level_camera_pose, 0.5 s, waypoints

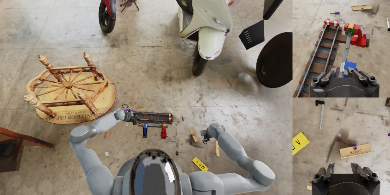R 483 1344 308, 1 100 5, -13 -5 99, 41. L -61 1350 459, 56 82 10, 17 0 -99, 25. Camera 1541, -1 88 47, 100 1 0
R621836327501600505487495599041 L485838365556582510517500401025

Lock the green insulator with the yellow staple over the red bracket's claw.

R666849308528595509478497597040 L485838365556582509517500401025
